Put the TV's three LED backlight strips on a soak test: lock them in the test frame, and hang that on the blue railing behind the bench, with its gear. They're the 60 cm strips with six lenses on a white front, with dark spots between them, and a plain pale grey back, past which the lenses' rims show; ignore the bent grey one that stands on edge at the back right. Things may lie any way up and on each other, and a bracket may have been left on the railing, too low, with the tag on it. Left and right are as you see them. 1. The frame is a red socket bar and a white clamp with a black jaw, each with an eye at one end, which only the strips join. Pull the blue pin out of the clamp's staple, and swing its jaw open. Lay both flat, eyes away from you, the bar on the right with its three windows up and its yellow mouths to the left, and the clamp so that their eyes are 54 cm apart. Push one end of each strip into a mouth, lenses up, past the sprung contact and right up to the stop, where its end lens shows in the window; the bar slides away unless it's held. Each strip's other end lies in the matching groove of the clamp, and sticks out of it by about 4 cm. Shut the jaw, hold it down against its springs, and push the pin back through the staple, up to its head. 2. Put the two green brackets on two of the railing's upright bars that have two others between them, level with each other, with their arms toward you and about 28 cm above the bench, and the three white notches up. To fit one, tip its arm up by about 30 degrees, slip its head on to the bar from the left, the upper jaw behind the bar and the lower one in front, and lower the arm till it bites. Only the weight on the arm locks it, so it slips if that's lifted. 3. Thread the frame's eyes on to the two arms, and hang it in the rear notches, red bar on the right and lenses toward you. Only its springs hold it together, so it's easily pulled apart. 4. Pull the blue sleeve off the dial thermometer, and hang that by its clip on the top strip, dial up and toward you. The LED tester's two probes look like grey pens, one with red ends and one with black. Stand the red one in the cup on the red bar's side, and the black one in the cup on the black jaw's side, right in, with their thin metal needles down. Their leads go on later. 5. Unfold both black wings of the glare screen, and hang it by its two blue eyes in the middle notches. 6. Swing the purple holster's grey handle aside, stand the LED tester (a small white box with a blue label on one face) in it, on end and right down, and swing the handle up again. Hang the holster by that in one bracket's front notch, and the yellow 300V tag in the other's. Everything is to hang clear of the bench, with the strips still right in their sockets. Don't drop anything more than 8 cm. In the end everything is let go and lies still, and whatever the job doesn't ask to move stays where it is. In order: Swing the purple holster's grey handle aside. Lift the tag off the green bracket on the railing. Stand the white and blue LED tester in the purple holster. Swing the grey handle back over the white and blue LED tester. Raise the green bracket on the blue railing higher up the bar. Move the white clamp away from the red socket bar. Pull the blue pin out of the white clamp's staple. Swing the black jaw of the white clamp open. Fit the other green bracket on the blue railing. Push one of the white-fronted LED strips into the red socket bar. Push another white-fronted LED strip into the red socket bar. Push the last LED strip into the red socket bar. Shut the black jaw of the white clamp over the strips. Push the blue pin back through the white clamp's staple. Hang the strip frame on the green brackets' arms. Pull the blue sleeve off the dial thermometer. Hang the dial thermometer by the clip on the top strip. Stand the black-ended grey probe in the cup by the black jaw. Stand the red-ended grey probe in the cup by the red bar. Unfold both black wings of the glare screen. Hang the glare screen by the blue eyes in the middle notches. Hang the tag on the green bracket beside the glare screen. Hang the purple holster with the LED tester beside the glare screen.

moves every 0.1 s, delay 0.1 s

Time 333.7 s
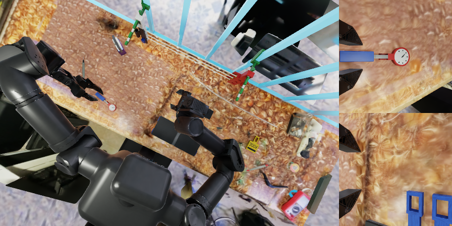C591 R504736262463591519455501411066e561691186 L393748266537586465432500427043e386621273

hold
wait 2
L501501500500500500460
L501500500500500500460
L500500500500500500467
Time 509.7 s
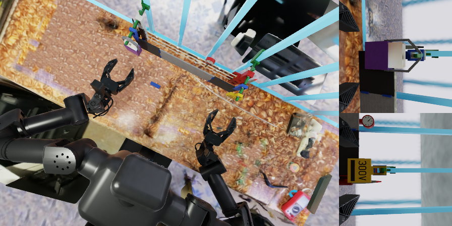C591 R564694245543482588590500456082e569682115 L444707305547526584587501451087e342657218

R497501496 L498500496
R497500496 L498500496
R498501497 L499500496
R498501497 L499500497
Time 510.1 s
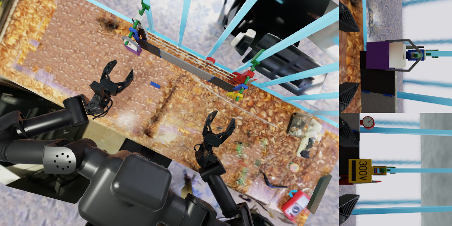C591 R563694244543482588590500456082e569681115 L443707304547526584587501451087e342657216

R498501497 L499500497
R498500497 L499500497
R498500498 L499500497
R498501498 L499500498e500496502
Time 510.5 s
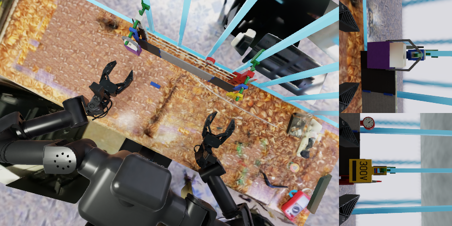C591 R563694243543482588590500456082e569681114 L443707303547526584587501451087e342656215

R499501497 L499500498e500496502
R499501497 L499501497
R498500497 L498500497
R498500498 L498500498
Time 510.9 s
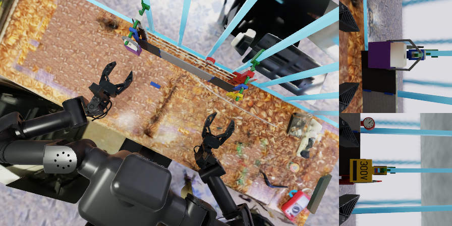C591 R563694242543482588590500456082e570680114 L442708302547526584587501451087e342655215

R498501498 L499500498
R498501498
R499501498
hold
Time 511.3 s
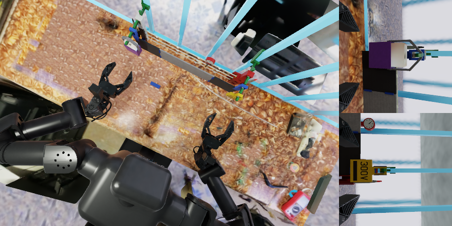C591 R562694241543482588590500456082e570680114 L442708301547526584587501451087e342655214

hold
hold
hold
hold
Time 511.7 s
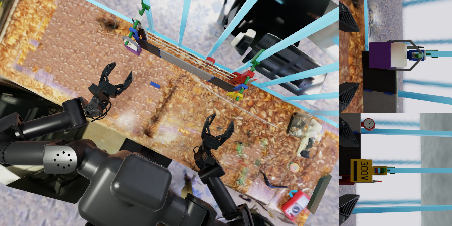C591 R562694241543482588590500456082e570680114 L442708301547526584587500451087e342655214

hold
hold
hold
hold
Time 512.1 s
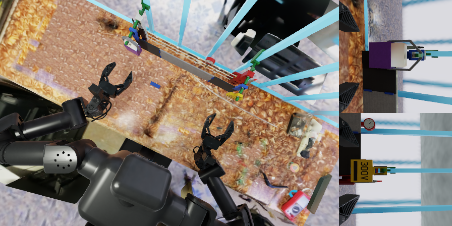C591 R562694241543482588590500456082e570680114 L442708301547526584587500451087e342655214

hold
hold
hold
hold
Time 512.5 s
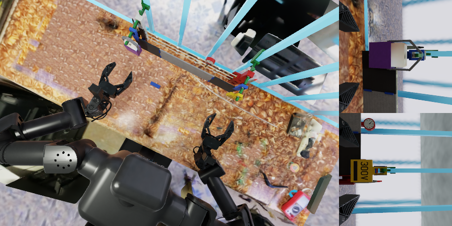C591 R562694241543482588590500456082e570680114 L442708301547526584587500451087e342655214

done
